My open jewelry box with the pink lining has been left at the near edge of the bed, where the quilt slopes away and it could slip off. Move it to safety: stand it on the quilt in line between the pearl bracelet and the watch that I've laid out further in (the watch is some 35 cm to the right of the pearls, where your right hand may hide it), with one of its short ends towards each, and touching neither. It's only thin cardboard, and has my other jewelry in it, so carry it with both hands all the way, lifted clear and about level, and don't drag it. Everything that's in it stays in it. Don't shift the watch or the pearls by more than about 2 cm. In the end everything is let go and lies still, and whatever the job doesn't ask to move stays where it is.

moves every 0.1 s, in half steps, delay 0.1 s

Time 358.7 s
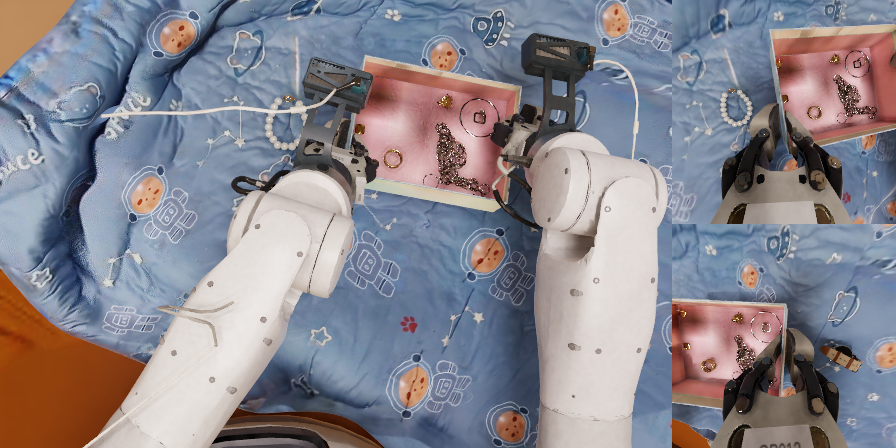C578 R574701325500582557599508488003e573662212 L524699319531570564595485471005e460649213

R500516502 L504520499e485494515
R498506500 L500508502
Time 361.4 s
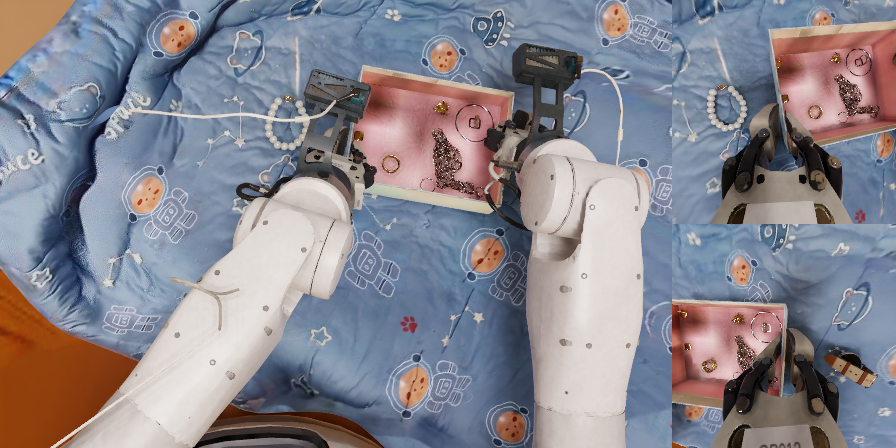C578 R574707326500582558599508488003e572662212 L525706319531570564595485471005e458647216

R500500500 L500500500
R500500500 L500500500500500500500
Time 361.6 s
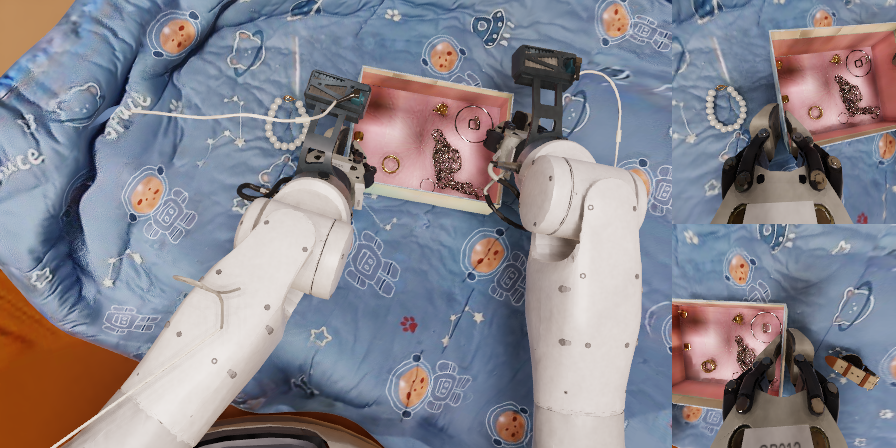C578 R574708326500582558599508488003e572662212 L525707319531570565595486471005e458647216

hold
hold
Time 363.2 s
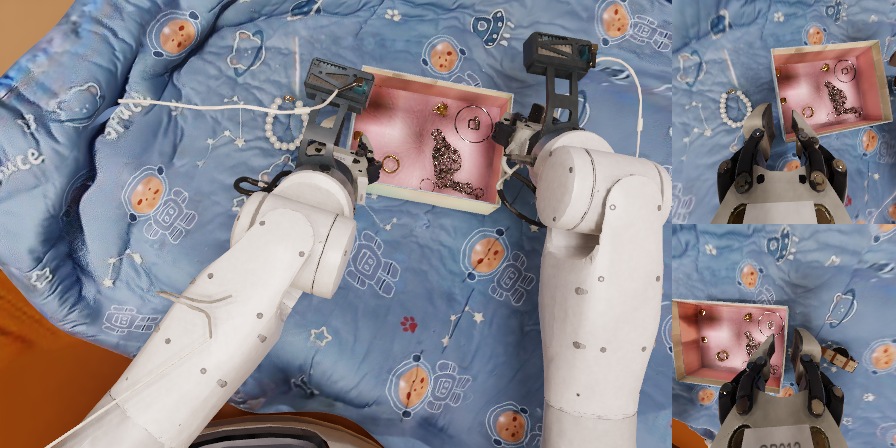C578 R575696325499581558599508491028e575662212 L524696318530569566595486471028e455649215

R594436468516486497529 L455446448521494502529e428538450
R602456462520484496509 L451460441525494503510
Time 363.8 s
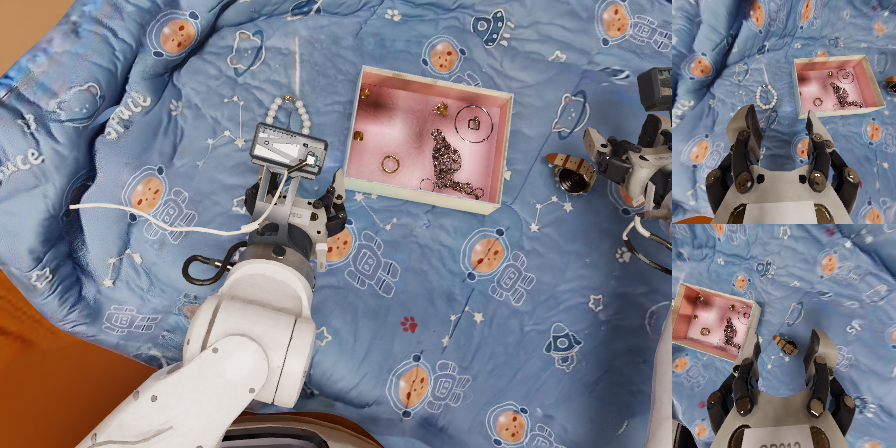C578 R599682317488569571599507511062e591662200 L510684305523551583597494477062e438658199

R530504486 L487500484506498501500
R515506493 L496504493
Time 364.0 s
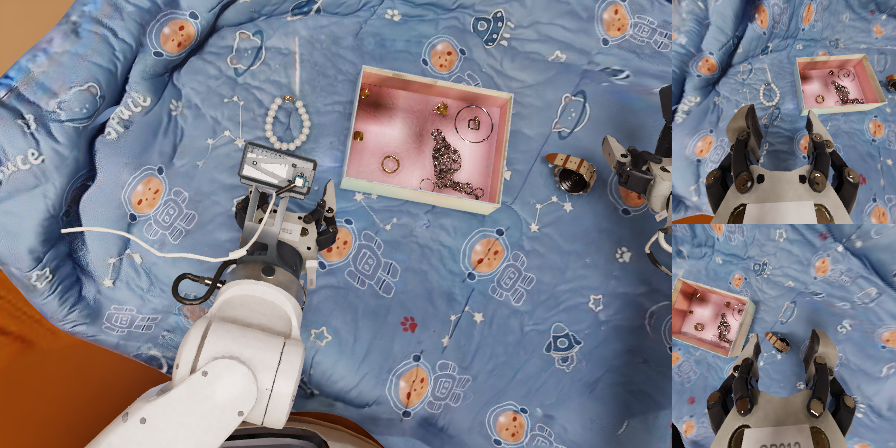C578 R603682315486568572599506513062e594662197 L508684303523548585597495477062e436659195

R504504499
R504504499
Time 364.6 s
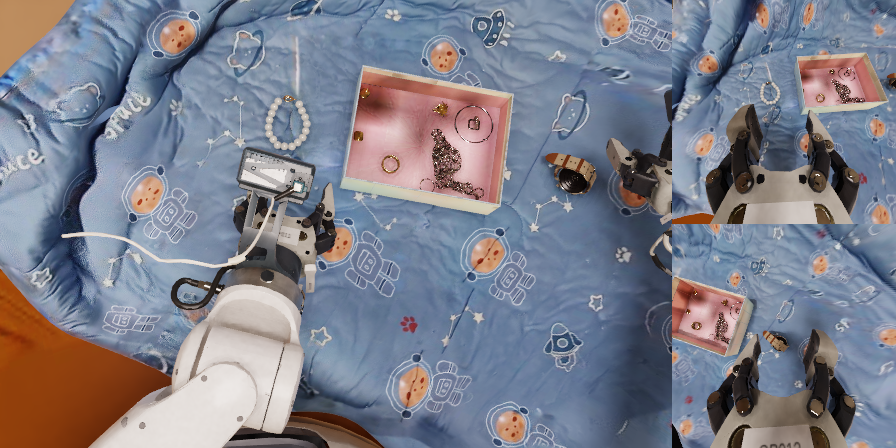C578 R603682315486568572599506513062e594662196 L508684302522548585597495477062e435659195

hold
hold
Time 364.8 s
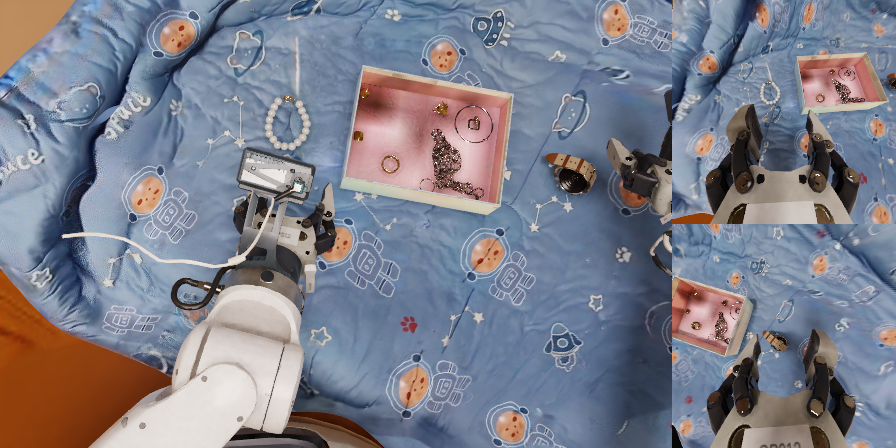C578 R604682315486568572599506513062e594662196 L508684302522548585597495477062e435659195

hold
hold
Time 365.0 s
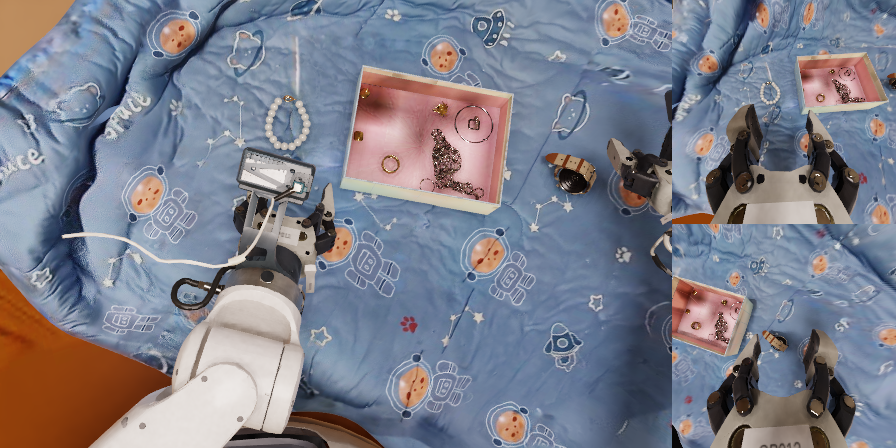C578 R604682315487568572599506513062e594662196 L508684302522548585597495477062e435659195

hold
hold
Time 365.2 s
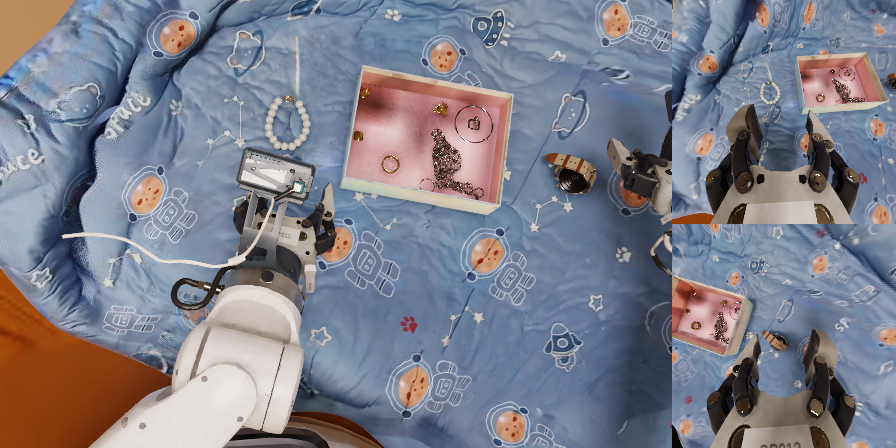C578 R604682315487568572599506513062e594662196 L508684302522548585597495477062e435659195

done
